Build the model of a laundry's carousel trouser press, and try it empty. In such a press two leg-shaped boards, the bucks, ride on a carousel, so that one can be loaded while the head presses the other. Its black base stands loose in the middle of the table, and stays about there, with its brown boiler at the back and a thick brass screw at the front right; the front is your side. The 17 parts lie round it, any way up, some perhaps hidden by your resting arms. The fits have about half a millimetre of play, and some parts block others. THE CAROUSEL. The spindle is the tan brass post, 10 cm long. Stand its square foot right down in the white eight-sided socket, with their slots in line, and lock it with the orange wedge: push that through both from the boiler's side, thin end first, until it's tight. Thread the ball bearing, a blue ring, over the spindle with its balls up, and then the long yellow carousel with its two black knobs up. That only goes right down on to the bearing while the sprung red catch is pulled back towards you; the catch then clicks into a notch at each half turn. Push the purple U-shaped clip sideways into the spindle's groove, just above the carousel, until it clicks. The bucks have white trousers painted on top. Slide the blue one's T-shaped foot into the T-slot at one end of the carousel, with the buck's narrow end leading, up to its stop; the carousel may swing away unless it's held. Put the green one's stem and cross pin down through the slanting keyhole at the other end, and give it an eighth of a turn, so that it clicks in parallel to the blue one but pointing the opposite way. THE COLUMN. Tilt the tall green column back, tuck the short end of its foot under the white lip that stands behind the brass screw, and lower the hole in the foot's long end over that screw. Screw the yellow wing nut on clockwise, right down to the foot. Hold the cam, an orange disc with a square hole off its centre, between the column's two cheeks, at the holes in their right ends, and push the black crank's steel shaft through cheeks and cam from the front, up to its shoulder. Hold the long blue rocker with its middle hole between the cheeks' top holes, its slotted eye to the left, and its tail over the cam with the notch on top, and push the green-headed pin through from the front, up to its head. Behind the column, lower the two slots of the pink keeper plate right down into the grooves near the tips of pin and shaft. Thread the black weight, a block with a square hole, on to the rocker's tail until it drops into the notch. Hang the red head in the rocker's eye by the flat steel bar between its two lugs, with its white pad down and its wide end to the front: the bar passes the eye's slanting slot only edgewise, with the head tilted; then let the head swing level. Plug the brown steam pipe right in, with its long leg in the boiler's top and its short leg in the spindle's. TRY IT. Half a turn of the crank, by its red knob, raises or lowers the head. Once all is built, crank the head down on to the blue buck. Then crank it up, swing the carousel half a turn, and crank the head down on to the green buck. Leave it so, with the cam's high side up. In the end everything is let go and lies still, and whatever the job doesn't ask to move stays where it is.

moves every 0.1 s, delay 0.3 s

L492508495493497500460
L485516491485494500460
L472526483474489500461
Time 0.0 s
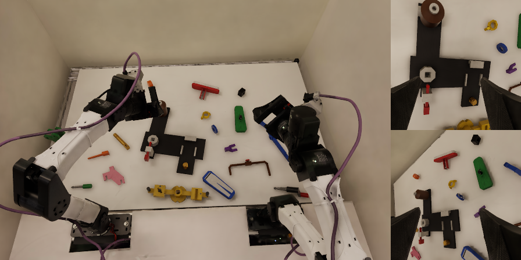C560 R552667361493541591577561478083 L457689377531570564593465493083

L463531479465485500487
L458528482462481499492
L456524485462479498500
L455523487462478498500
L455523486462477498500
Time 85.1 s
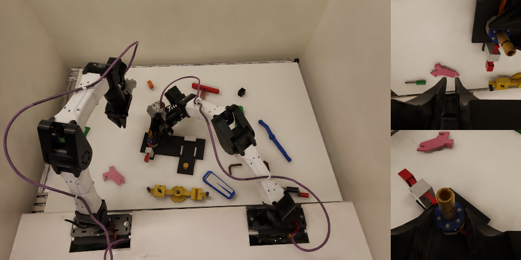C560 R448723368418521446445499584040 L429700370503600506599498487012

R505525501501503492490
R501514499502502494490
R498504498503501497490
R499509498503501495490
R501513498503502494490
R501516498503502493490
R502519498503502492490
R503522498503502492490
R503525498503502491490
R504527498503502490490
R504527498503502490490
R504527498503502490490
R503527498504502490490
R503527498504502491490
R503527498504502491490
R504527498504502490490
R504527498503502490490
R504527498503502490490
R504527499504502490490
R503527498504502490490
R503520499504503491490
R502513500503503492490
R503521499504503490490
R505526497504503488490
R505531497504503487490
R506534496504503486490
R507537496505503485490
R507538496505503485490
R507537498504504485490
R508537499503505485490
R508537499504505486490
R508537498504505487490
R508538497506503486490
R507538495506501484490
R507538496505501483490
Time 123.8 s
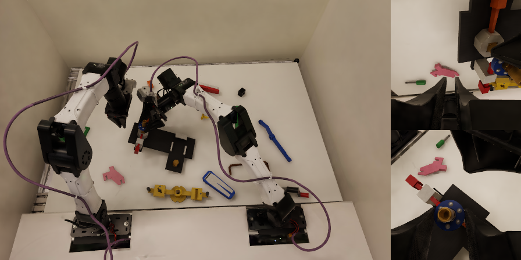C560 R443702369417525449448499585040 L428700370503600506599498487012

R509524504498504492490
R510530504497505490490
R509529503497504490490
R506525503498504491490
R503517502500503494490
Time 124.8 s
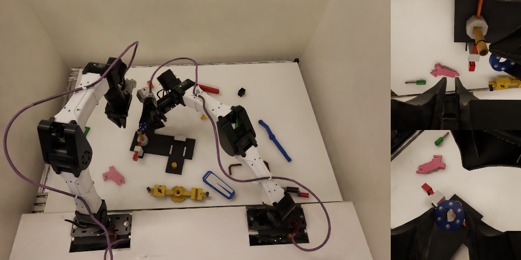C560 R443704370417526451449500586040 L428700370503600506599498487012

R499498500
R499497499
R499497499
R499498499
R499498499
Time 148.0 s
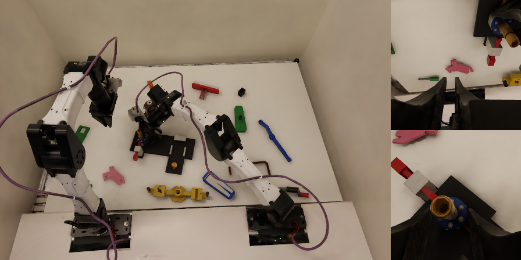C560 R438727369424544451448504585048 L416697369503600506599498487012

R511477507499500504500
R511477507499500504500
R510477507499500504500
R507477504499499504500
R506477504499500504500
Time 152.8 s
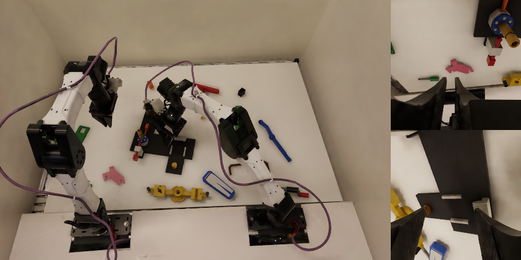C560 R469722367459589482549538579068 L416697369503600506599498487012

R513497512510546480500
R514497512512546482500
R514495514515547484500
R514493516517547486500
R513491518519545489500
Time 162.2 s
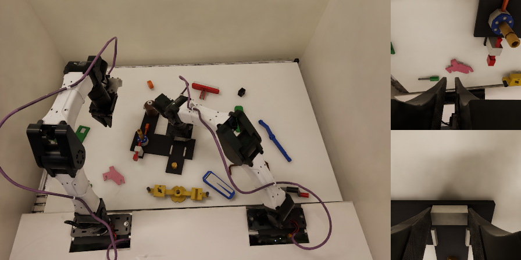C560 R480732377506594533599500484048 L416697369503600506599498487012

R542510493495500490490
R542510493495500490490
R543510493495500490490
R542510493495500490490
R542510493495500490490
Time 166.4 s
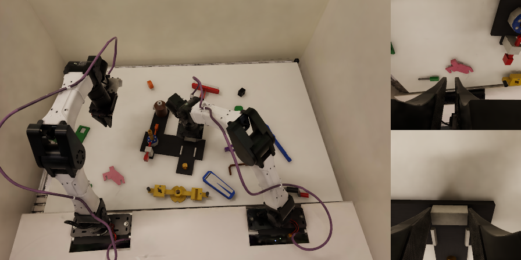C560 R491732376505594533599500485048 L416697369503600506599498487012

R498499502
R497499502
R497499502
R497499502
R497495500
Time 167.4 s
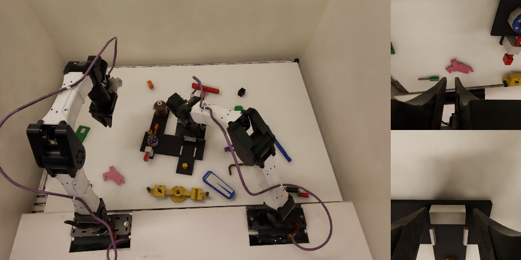C560 R491730376506594534599499485063 L416697369503600506599498487012

R497480490
R498485491
R499491492
R499494494
R498494495
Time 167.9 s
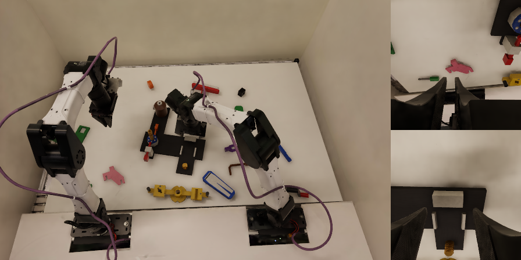C560 R492723374506594534599499486063 L416697369503600506599498487012

R497494496
R496494497
R496494497
R497494498
R498496498
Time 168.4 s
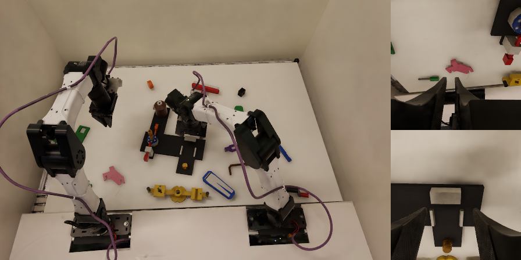C560 R492723373507594533599498486063 L416697369503600506599498487012

R500498499
hold
hold
hold
L507504506502499500516
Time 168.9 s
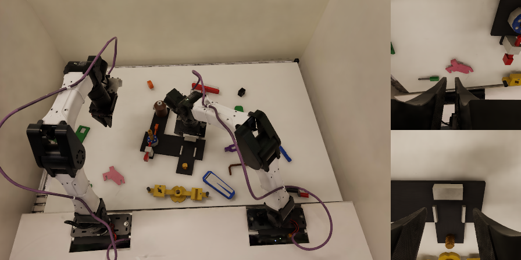C560 R491721373506594533599499484063 L416697369503600506599498487012

L515508512503498500516
L526514519504497500511
L534520523505496500500
L533520524505495500500
L533520523505495500500
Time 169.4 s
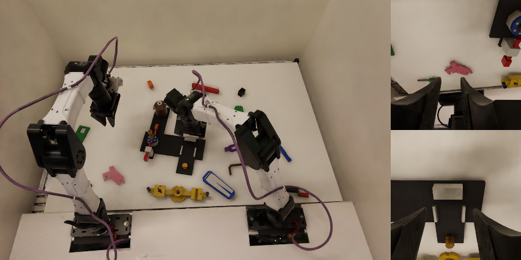C560 R491721373506594533599499484063 L419698371503600507599498487028

L534520522504495500500
L535520521504496500500
L539520522504498500500
L539519523504498500500
L537517523504499500500
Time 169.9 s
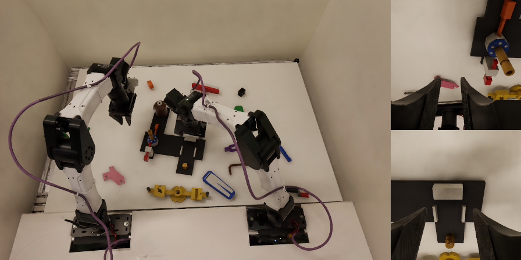C560 R491721373506594533599499484063 L432707377503600509599498488028

L535517523505499500500
L531516521505499500500
L527513520505499499500
L522509519505499499500
L516510515504499500500
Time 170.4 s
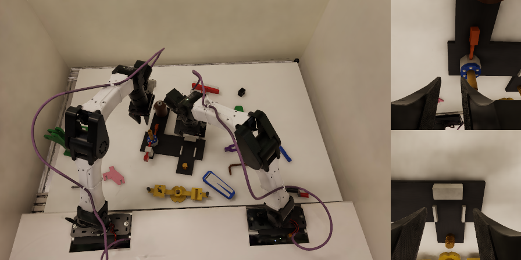C560 R491721373506594533599499484063 L446715383503599510599498485028

L513510512503499500500
L510511509
L509510509
L508508509
L507505508
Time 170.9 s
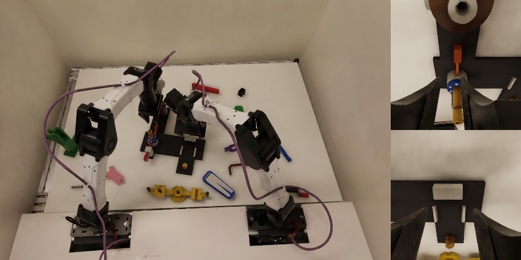C560 R491721373506594533599499484063 L452720386504599511599498484028

L506506506502499501500
L505507504
L504508503501500501500
L503507503
L502507502
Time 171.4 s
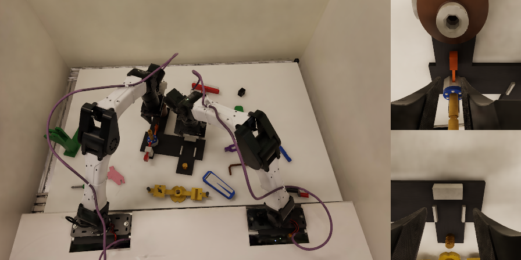C560 R491721373506594533599499484063 L454722387504599511599498484028

L501506502
L501505502
L501505502
L501504501
L501502501
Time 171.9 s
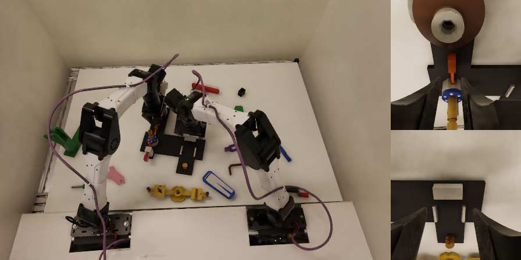C560 R491721373506594533599499484063 L454723387504599511599498484028

hold
hold
hold
hold
L499506501499499500500
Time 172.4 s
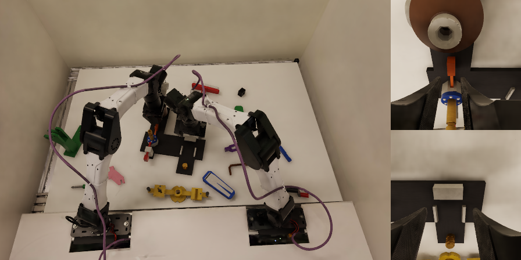C560 R491721373506594533599499484063 L455724388503599512599499484028

L499510502
L498511502
L498511502
L498510501
L499511500
L498513500
L498512499
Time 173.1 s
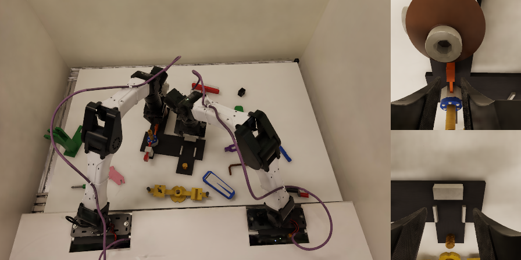C560 R491721373506594533599499484063 L455726389503599512599499485028

L498511500
L499510499
L498508499
L498507499
L498505498
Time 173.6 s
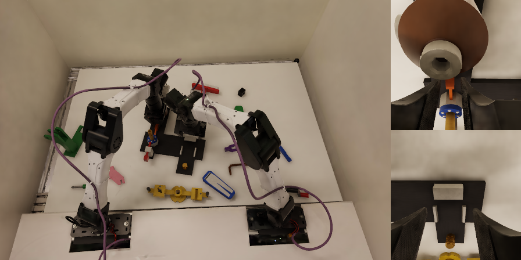C560 R491721373506594533599499484063 L455729389503599512599499485028

L498504498
L498503498
L497503498
L498503498
L498502498
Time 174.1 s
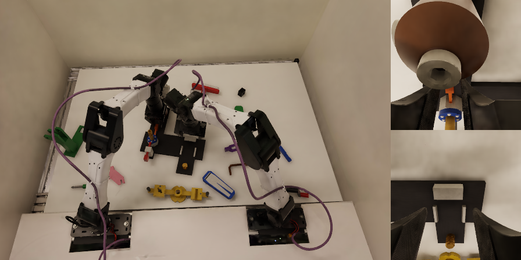C560 R491721373506594533599499484063 L455731389503599512599499485028

L499501499
hold
hold
L499500500499499500472
L499500500499499500472
L499499500499499500484
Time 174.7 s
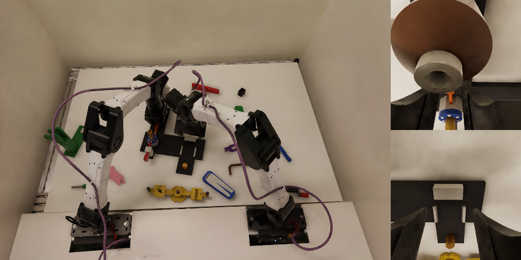C560 R491721373506594533599499484063 L455731389503599511599499485028

L499499500500499500490
L499499500500499500490
L499499500499500500490
hold
hold
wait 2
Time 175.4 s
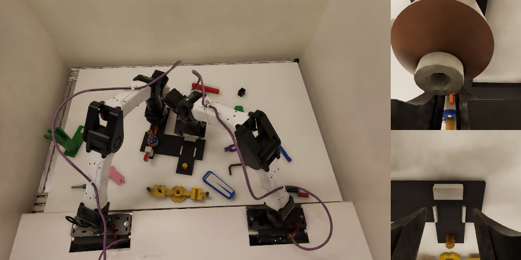C560 R491721373506594533599499484063 L455731389502599511599499485011

hold
L500499498498500500490
L499498495497500501490
L499498492497500501490
L499498490
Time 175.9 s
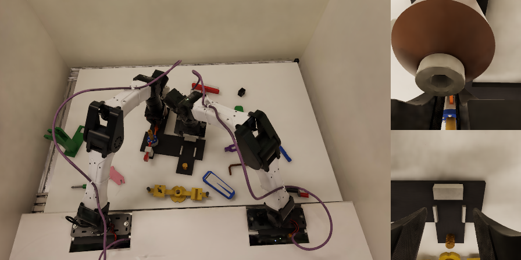C560 R491721373506594533599499484063 L455731389502599510599499485011

L499498489
L498499487
L498498484
L498498483
L498498481
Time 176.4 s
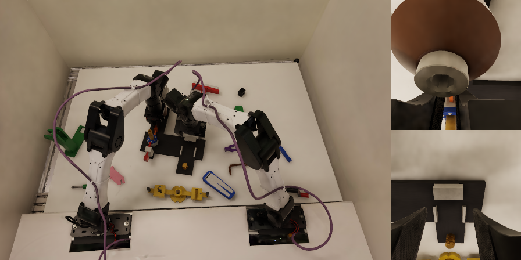C560 R491721373506594533599499484063 L454731388502600508599499486011

L498499480
L497499477
L497499475497501502490
L496500472495501503490
L495501469493501503490
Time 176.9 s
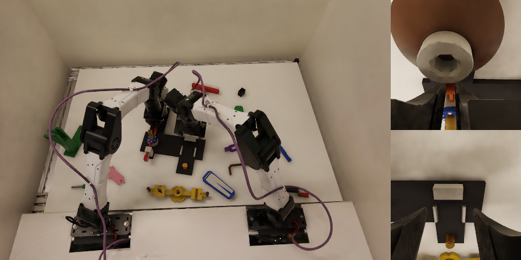C560 R491721373506594533599499484063 L454731387504599512599498486011

L494502468492501504490
L493502466490501504490
L493503464489501505490
L492503464489501505490
L492503464488501505490
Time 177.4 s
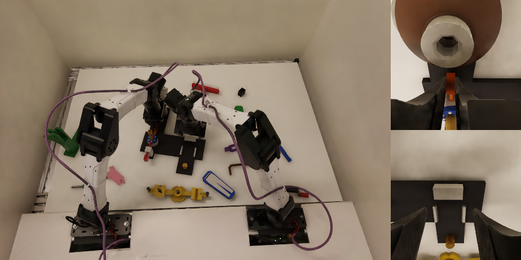C560 R491721373506594533599499484063 L454730387505599516599497486011

L492503464488501505490
L492503464488501505490
L492503464488501505490
L492503464488501505490
L492503464488501505490
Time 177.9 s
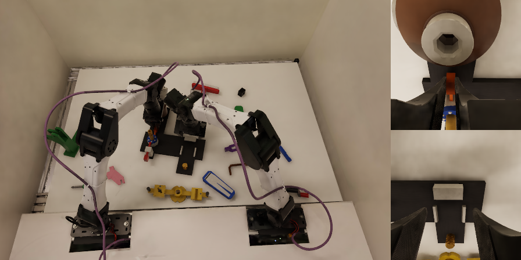C560 R491721373506594533599499484063 L454730387505599516599497486011

L492503464488501505490
L496502478490501504490
L498501489492501504490
L500501494493501503490
L501500490494501503490
L502499486496502502490
L501498483497502501490
L501498481497502501490
L500499478497502501490
L499499475497502501490
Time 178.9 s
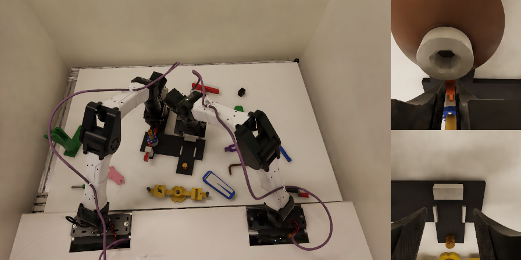C560 R491721373506594533599499484063 L454731387504599512599498486011

L498500472495501502490
L497501469493501503490
L496502466491501504490
L495502463490501504490
L494502461489501504490
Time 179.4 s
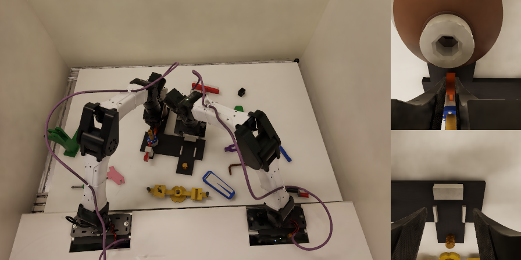C560 R491721373506594533599499484063 L454731386505599515599497486011

L494503459488501505490
L493503457487501505490
L494504458487502505490
L494504458487501505490
L494504459486501505490
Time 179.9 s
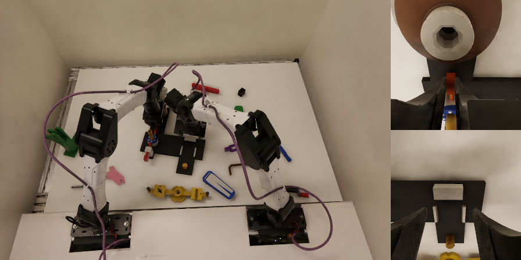C560 R491721373506594533599499484063 L454730386506598517599497486011

L494504461487501505490
L494503462487501505490
L494503462487501505490
L494503464488501505490
L496502470490501504490
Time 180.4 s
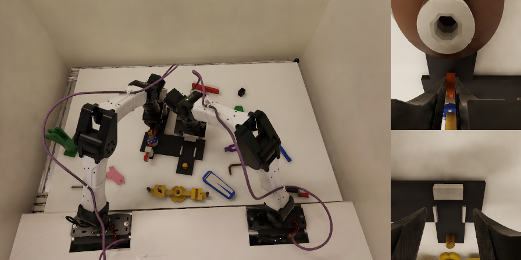C560 R491721373506594533599499484063 L454730385505599516599497486011

L497502475492501503490
L497501478493501503490
L497501480493502502490
L498501481494502502490
L498501481494502502490
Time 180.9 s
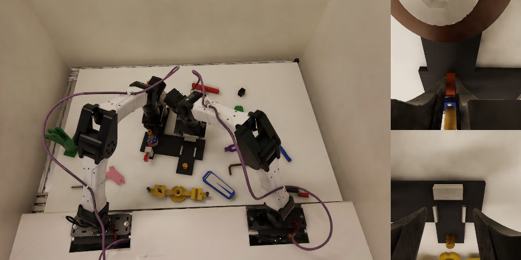C560 R491721373506594533599499484063 L453731380503599511599498486011

L499500490497501501490
L500500500500500500490
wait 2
L500500499500500500514
L500500499499500500512
L500500499499500500511
L503499504
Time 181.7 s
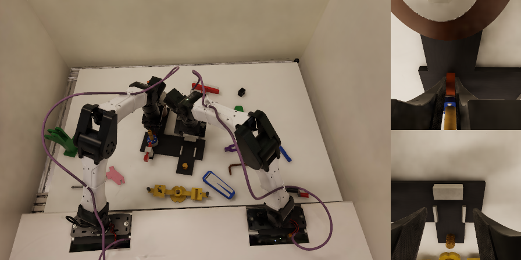C560 R491721373506594533599499484063 L453731380503599511599498486012

L505499509504501498500
L504499509504500498500
L503492507503500499500
L503486506503500499500
L504472505503501499500
L504459505503501499500
L504453505504501499500
L503453503504501499500
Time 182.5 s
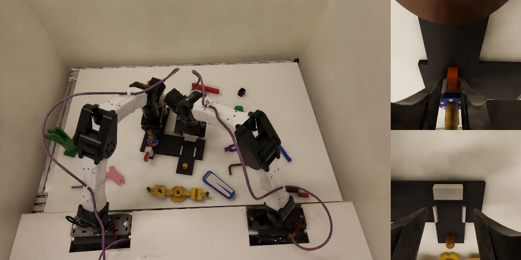C560 R491721373506594533599499484063 L452730378502600507599499487023

L502460500503501499500
L501465500503501499500
L501472500503501499500
L502477501504501499500
L502480503504501498500
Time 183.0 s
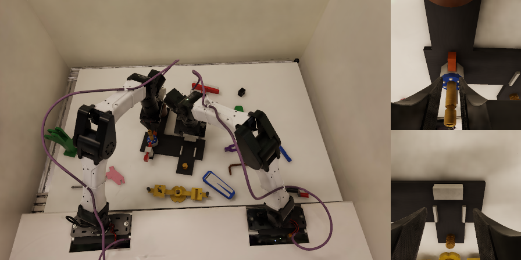C560 R491721373506594533599499484063 L453720378502600506599499486023

L503480505505501498500
L503480506506501498500
L504481506506501498500
L503483505506501498500
L502488504504501498500
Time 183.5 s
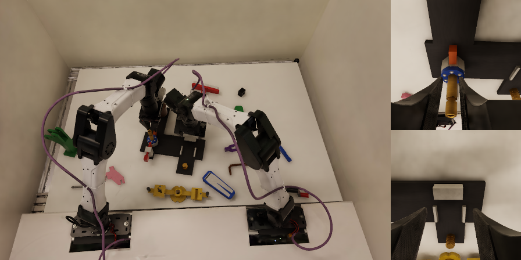C560 R491721373506594533599499484063 L452719377501600505599500486023

L501495502
L500501502
L500504500
L500504500
L499504500
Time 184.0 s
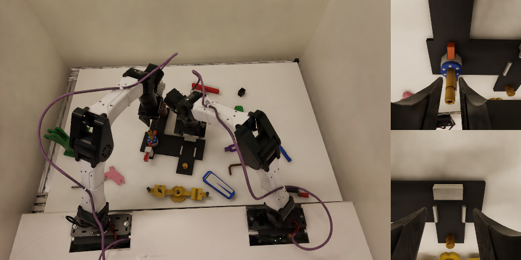C560 R491721373506594533599499484063 L453714379504599510599498486023

L500504500
L500504500
L500504500
L500504500
L499504500
L500504500
L500504500
L500503500
L500502500
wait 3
L499491493499503501523
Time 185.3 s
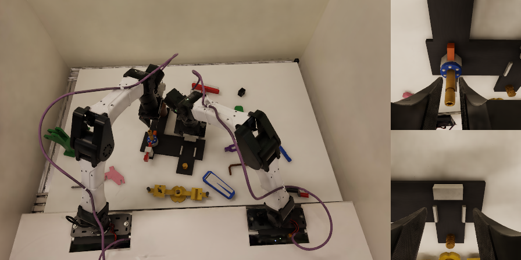C560 R491721373506594533599499484063 L453715379503600509599498486023

L499481486497506501523
R509496498499498499500 L499464473495515501516
R518492496499497499500 L501448463495523501500
R535485490498496498500 L508436455499530498500
R550477483497496498500 L512427451502534496500
R563464481 L518429449506538493500
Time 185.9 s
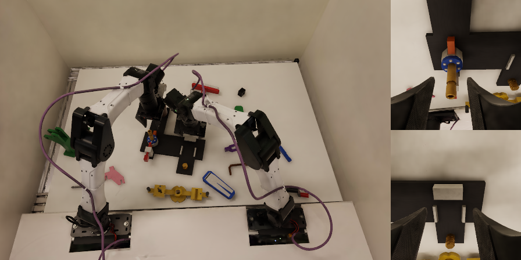C560 R491721373506594533599499485063 L454710375503600505597498476045

R567457480 L522436448508540493500
R565460479500499501500 L525454447509542493500
R560467479500500500500 L527468447509542493500
R549477482499500500500 L527488446509542493500
R542484482498500500500 L529503447509541492500
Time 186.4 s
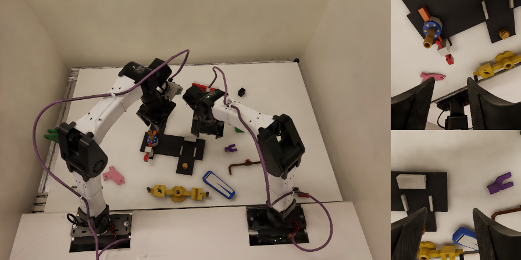C560 R512710368506594533599498486063 L463687359513599510576496435045

R531489486498500500500 L531520448509540492500
R524492488499501500500 L533530450509539491500
R515497489 L530541452508535491500
R510500489 L527549454506532492500
R507501491 L521551462504526493500
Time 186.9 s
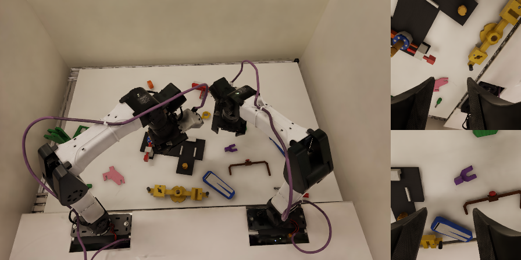C560 R526702366506594534599500484063 L472689335523597507532499405045

R507500492 L517551468503521495500
R507500492 L511545478501514496500
R506500492 L506539483501509497500
R506500493 L503528489500505498500
R503499495 L501522491499504499500
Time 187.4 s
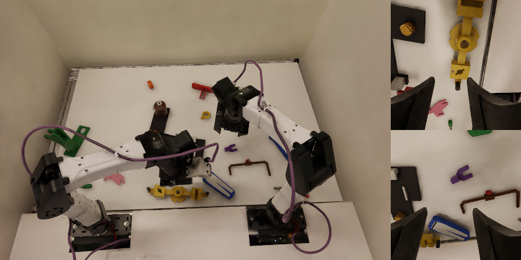C560 R527702365506594534599499484063 L476711318524597499499500400045

R502500498 L501513495
L500510496
L499507496
L499506496
L498506496
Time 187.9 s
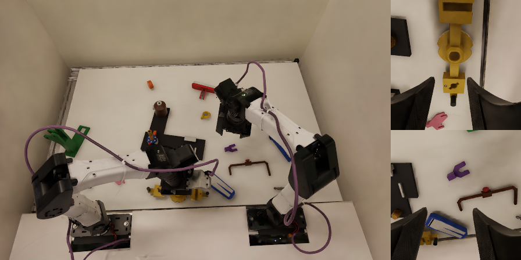C560 R529702363506594533599499484063 L476718316525597498494500400045

L498506496
L498505496
L499502497
hold
hold
